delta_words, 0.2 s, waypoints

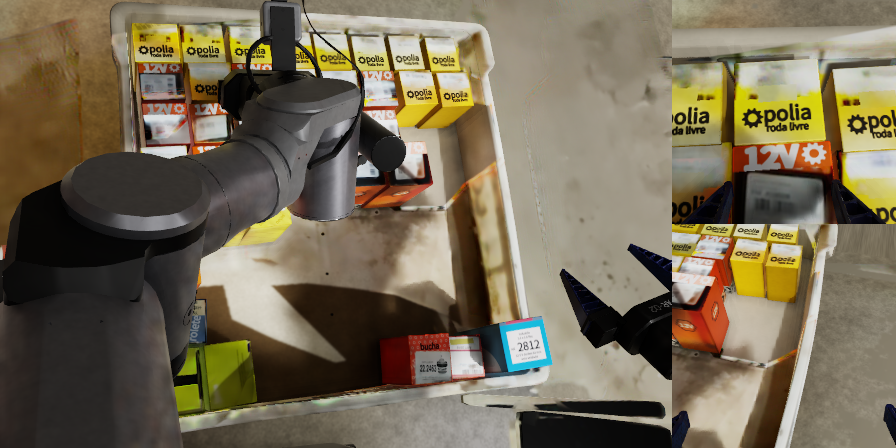R 523 606 145, -27 57 77, 94 -2 34, 103. L 134 747 389, -9 75 65, 99 0 13, 55. Camera 845, 30 92 25, 95 -31 0

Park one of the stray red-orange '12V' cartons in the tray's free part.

L right 1 down 5 near 1 tipaway 0 close 1
